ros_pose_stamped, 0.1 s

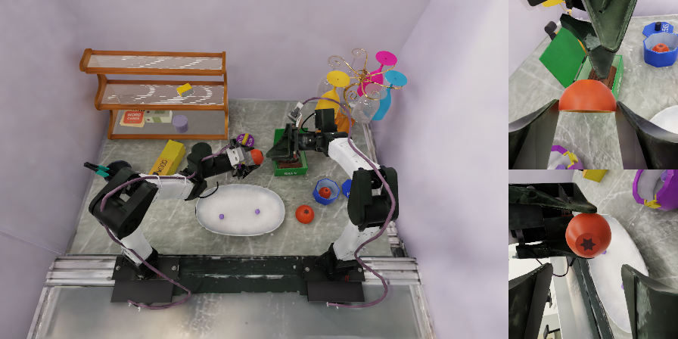R 340 -96 188, 10 95 -29, 39 -31 -87, 73. L 332 -34 176, 36 -93 -2, -91 -35 -24, 57. Camera -156 5 976, 48 -4 -87, 0 -100 5
right_pose: {position: {x: 0.3405, y: -0.0958, z: 0.1880}, orientation: {x: -0.792, y: -0.128, z: -0.159, w: 0.575}}
right_gripper: {position: 0.0729}
left_pose: {position: {x: 0.3320, y: -0.0341, z: 0.1762}, orientation: {x: 0.535, y: -0.471, z: 0.623, w: 0.322}}
left_gripper: {position: 0.0573}

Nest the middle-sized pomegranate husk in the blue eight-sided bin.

right_pose: {position: {x: 0.3429, y: -0.0874, z: 0.1837}, orientation: {x: -0.794, y: -0.125, z: -0.161, w: 0.573}}
right_gripper: {position: 0.0733}
left_pose: {position: {x: 0.3318, y: -0.0339, z: 0.1765}, orientation: {x: 0.534, y: -0.471, z: 0.623, w: 0.322}}
left_gripper: {position: 0.0453}
